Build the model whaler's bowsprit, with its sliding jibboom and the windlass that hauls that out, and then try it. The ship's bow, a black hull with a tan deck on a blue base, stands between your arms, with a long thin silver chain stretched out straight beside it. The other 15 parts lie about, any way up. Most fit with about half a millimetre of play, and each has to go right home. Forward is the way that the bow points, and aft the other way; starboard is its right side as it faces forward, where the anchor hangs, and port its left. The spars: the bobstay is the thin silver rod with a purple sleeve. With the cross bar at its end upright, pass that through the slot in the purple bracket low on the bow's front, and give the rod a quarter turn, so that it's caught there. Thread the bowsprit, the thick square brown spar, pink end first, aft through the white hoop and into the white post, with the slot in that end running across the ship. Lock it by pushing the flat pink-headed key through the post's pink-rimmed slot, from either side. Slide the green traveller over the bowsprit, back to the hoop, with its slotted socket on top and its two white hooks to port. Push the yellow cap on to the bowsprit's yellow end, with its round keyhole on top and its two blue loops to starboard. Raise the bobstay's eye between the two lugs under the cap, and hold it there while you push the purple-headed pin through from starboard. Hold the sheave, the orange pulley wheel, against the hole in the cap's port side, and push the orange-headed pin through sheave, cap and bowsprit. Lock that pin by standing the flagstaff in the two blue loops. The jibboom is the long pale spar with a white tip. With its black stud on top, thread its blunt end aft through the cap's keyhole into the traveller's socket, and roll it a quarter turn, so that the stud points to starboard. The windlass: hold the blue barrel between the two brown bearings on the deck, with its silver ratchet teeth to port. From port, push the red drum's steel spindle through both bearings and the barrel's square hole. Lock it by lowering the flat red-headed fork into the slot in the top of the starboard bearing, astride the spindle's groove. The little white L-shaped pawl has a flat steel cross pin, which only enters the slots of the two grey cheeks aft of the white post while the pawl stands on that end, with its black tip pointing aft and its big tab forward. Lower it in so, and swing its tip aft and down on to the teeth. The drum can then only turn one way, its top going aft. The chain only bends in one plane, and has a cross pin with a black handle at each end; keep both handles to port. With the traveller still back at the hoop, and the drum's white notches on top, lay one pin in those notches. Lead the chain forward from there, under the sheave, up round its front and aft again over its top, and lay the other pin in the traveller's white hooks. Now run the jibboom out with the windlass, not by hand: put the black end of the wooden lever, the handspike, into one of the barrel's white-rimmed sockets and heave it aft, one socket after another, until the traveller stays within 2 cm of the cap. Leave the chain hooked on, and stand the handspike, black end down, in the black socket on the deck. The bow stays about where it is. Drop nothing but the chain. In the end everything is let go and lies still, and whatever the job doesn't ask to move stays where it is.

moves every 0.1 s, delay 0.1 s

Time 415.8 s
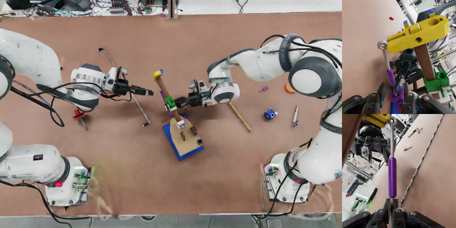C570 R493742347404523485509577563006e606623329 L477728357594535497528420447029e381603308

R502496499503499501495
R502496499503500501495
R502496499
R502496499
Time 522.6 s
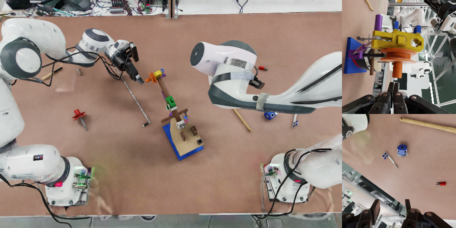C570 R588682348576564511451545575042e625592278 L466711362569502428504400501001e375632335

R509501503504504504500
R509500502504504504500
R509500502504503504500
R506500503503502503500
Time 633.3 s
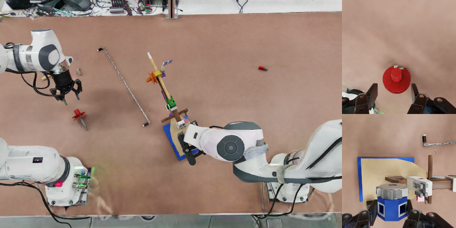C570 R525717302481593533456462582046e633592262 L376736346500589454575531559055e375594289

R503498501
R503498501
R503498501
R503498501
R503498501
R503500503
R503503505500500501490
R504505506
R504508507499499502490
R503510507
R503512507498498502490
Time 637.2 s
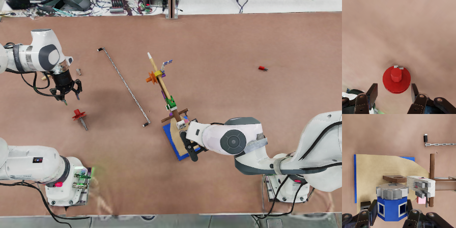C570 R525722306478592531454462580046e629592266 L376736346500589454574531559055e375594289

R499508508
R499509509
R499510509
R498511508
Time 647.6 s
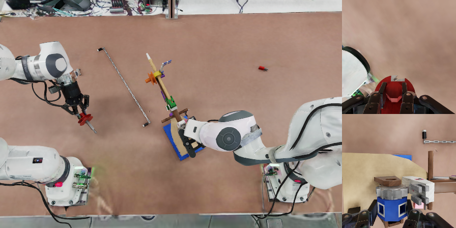C570 R524727310478592532454461580046e624592272 L393736326516576437557545569025e377594289

R501504500 L542503491487485500490
R501504500 L544503491486484500490
R501504500 L547502489485483500490
R501504500 L542502492486485500490
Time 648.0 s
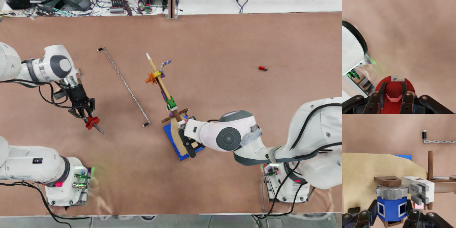C570 R524727310478592532454461580046e624592272 L403735321526569432547552571025e377595291

R501504500 L544502490485484501490
R501504500 L547502487484483501490
R501504500 L542503490486485501490
R501504500 L544503487486485501490
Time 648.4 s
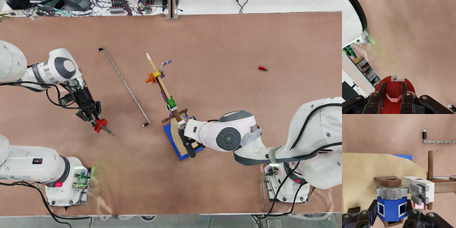C570 R524727310478592532454461580046e624592272 L414734317536560429538560570025e378596294

R501504500 L547502484485483501490
R501504500 L541502486486485500490
R501504500 L542501484485484501490
R501504500 L545501483484483501490
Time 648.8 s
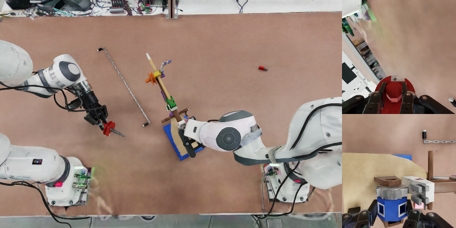C570 R524727310478592532454461580046e624592272 L424733312546552428529567568025e379597296

R501504500 L540501487486485501490
R501504500 L542502484485485501490
R501504500 L546501484484483501490
R501504500 L540502486486485501490
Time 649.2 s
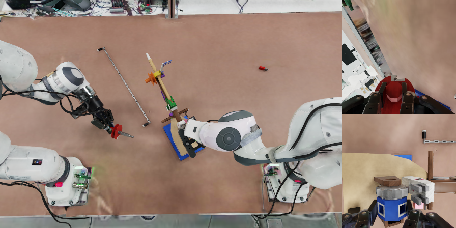C570 R524727310478592532454461580046e624592272 L435731307557544430520575563025e380597297

R501504500 L542502484485485501490
R501504500 L544502484484483501490
R501504500 L539503487486485502490
R501504500 L541503484485485502490
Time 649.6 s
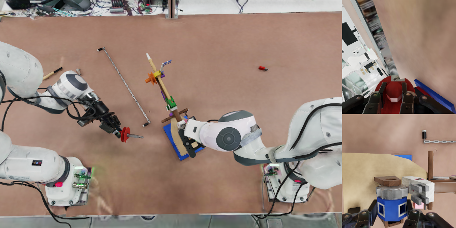C570 R524727310478592532454461580046e624592272 L447729302568533435512582555025e382598298

R501504500 L544503484484483502490
R501504500 L538504487486486502490
R501504500 L539505484485485503490
R501504500 L542505484484484503490
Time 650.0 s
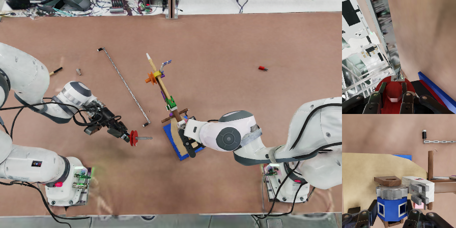C570 R524727310478592532454461580046e624592272 L456728298576526440507588548025e384598298

R501504500 L537506487486486503490
R501504500 L538507484485486503490
R501504500 L542506484484484503490
R501504500 L536507486485486503490
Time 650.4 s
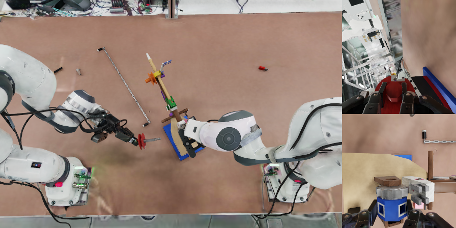C570 R524727310478592532454461580046e624592272 L466726293584519449502592538025e387599299

R501504500 L538506483484486503490
R501504500 L539506484484485503490
R501504500 L537505486485487503490
R501504500 L535506489486488502490
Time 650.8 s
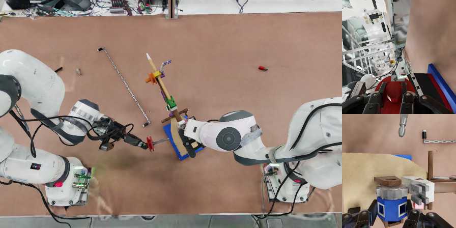C570 R524727310478592532454461580046e624592272 L476726289590514460498596528025e390600299

R501504500 L532506496487489502490
R501504500 L529506501487490502490
R501504500 L526506502488491501490
R501504500 L524505502489492501490
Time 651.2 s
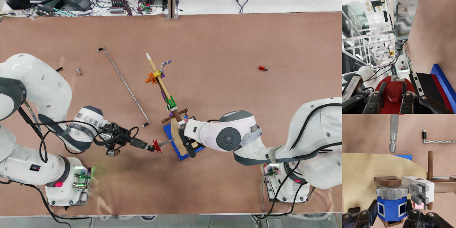C570 R524727310478592532454461580046e624592272 L484726288594512468495598519025e393601300

R501504500 L523505503490494501490
R501504500 L522504503492496500490
R501504500 L522504505493497500490
R501504500 L522505505493497500490
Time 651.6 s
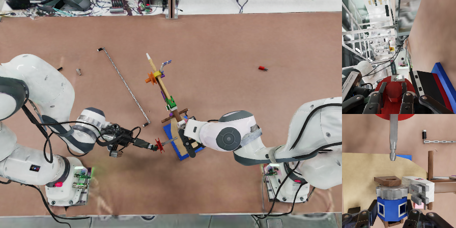C570 R524727310478592532454461580046e624592272 L486725289595510470494598516025e394602301

R501504500 L522506505493497501490
R501504500 L519507503493497501490
R501504500 L517507501493498501490
R501504500 L514508500494498502490
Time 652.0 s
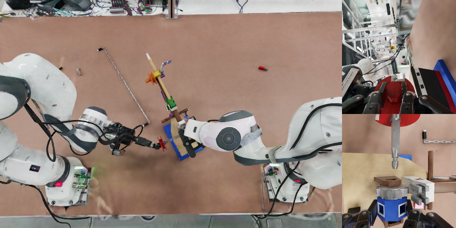C570 R524727310478592532454461580046e624592272 L489725290595509471495599516025e395602302

R501504500 L513508500494498502490
R501504500 L513508500494498502490
R501504500 L513508500494498502490
R501504500 L511507499495499502490
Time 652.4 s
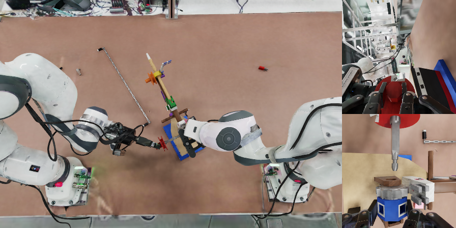C570 R524727310478592532454461580046e624592272 L490725290596509472494599513025e395603303

R501504500 L508507499497499501490
R501504500 L504504500
R501504500 L501502501
R501504500
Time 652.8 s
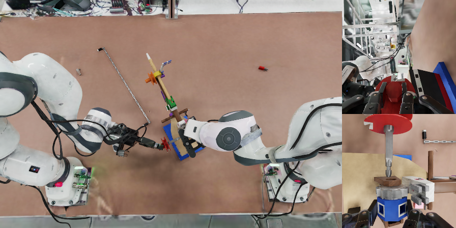C570 R524727310478592532454461580046e624592272 L492727290596509472494599509025e397605305

R501504500 L498499501
R501504500 L497498501
R501504500 L497498501
R501504500 L497498501
R501504500 L497498501
R501504500 L497498501
R501504500 L497498501
R501504500 L497498501
R502505500499500500490 L500498503
